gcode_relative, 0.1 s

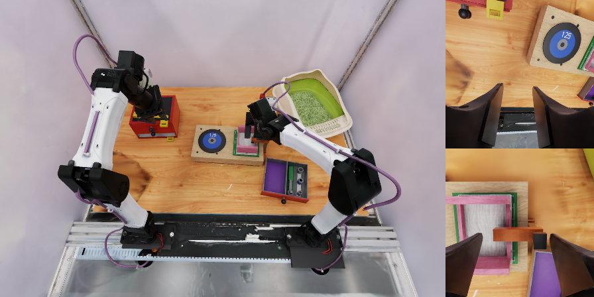R 376 -126 135, 66 -5 -75, -7 -100 1, 86. L 347 254 272, 43 -11 -90, 18 -96 20, 39. Camera -115 11 854, 50 2 -86, 2 -100 -2

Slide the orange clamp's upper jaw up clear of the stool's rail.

T1 G91 G1 X-0.2 Y-0.4 Z-3.4 A0.0 B0.0 C0.0 S86.7
T2 G91 G1 X0.0 Y0.0 Z0.0 A0.0 B0.0 C0.0 S40.4
